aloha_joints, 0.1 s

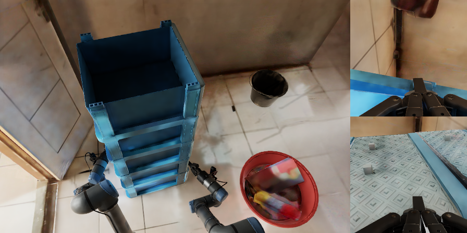R joints -61 -120 -111 39 111 89, 648 -10 297, 63 76 -18, -17 -10 -98, 0. L joints -47 -131 -107 46 46 -91, 726 565 221, 99 -4 -15, 16 15 98, 0. Camera 3 4 1845, 54 8 -84, 19 -98 3
[-0.825, -2.295, -1.870, 0.803, 0.801, -1.589, 0.00, -1.061, -2.087, -1.937, 0.688, 1.932, 1.558, 0.00]

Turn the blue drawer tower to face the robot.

[-0.834, -2.336, -1.789, 0.764, 0.743, -1.583, 0.00, -1.013, -2.063, -1.988, 0.733, 1.850, 1.579, 0.00]
